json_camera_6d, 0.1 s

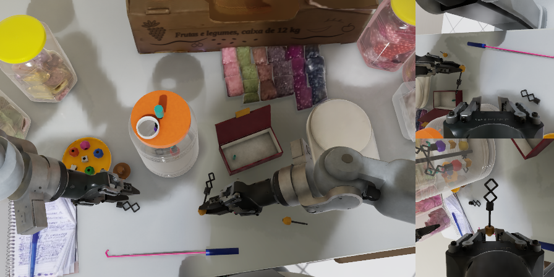R -4 148 880, -81 30 50, 58 54 61, 17. L -154 113 829, 56 24 79, -80 41 44, 30. Camera 980, 0 -33 -95
{"right": {"position": [-0.004, 0.148, 0.880], "rotation": [0.090, -0.783, 0.615, 0.577, 0.544, 0.608], "gripper": 0.017}, "left": {"position": [-0.154, 0.113, 0.829], "rotation": [0.215, 0.882, -0.420, -0.799, 0.406, 0.443], "gripper": 0.030}}

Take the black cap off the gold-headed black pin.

{"right": {"position": [-0.004, 0.149, 0.881], "rotation": [0.086, -0.782, 0.618, 0.562, 0.550, 0.618], "gripper": 0.002}, "left": {"position": [-0.156, 0.113, 0.829], "rotation": [0.162, 0.908, -0.386, -0.813, 0.345, 0.468], "gripper": 0.030}}
